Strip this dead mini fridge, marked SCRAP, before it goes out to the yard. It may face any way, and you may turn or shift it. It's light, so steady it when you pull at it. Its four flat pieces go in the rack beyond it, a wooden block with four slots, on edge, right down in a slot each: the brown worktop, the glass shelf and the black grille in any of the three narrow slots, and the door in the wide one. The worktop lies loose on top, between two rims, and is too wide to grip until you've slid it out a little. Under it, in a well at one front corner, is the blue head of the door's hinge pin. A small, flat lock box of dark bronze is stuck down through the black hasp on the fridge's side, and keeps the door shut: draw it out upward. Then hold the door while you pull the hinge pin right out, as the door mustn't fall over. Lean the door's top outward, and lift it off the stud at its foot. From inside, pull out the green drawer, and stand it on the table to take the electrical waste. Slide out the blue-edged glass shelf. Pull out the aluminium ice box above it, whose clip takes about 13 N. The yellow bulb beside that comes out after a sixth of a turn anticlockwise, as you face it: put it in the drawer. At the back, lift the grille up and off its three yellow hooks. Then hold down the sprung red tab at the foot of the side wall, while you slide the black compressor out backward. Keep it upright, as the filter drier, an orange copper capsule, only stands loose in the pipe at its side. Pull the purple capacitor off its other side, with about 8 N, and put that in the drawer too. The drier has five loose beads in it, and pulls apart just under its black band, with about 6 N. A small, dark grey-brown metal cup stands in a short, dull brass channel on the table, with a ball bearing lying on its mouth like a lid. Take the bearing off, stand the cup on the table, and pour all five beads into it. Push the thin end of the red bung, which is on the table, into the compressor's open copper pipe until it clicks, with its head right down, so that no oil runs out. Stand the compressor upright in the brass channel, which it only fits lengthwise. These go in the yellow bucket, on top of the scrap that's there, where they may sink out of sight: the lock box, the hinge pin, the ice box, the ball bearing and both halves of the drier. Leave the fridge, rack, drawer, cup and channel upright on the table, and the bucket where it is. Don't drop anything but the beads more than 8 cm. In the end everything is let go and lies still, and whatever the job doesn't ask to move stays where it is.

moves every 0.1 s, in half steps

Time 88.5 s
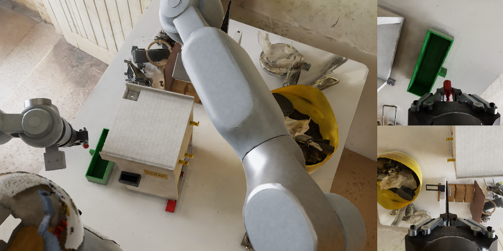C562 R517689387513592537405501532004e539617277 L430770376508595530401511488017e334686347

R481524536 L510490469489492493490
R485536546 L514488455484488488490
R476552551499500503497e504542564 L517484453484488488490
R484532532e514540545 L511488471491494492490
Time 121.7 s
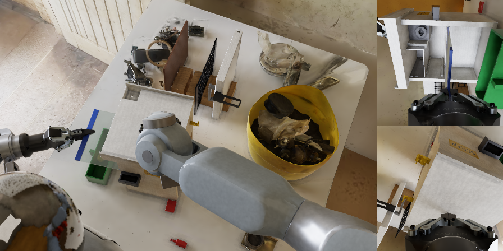C562 R487723367489580559402500482000e566643272 L439757379598501522499600499004e324683330

R505520488 L484494509e501494502
R505520488 L486492508e501494502
R503520489 L488494507
R503520489 L488492507
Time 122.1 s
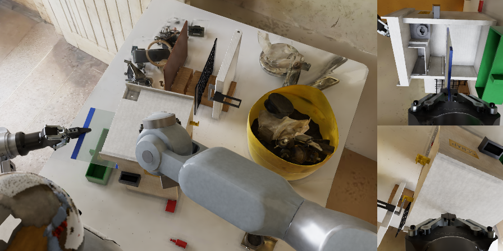C562 R487723367489580559402500482000e566643272 L437757381598501522499600499004e324682330

R505520488 L491496505
R505520488 L495496503
R503520489 L498494501
R503520489 L498496501
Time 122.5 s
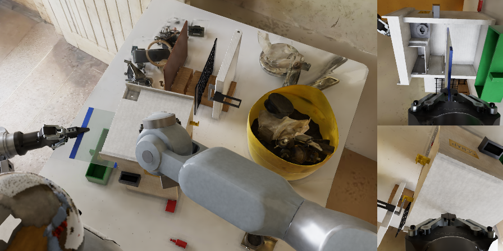C562 R487723367489580559402500482000e566643272 L436757381598501522499600499004e323682328

R505520488 L499496503
R505520488 L501496502
R503520489 L500496500
R503520489 L500494500
R505520488 L500494500
R505520488 L501494502
R503520489 L501496502
R503520489 L501496502
R505520488 L501496502
R505520488 L488454519
R503520489 L474412535
R503520489 L476388551505498501497
R505520488 L484390548
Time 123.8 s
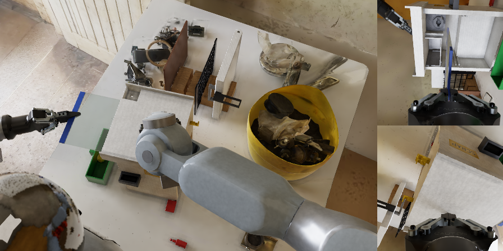C562 R487723367489580559402500482000e566643272 L431741388598503522497600499004e320679317

R505520488 L493388552506500503497e491480459
R503520489 L498394557506500506497e496480477
R503520489 L510396559506502510497
R505520488 L517402562507502512497
